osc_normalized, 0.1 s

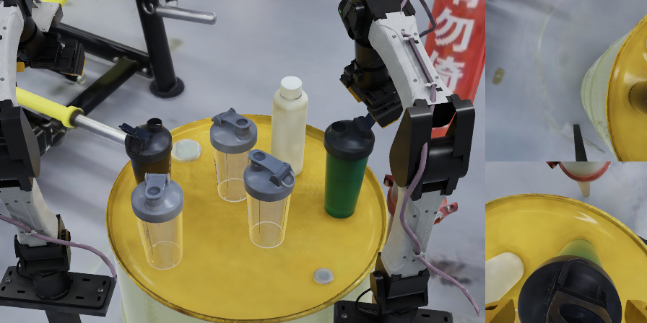R 292 -242 260, 24 -13 -96, -80 -58 -12, 61. L 271 357 310, 47 0 -88, 0 -100 0, 94. Camera -702 -127 1043, 72 9 -69, 12 -99 0

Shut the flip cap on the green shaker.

[0.001, -0.001, -0.002, 0.000, 0.000, 0.000, -0.28, 0.000, 0.000, 0.000, 0.000, 0.000, 0.000, -1.00]
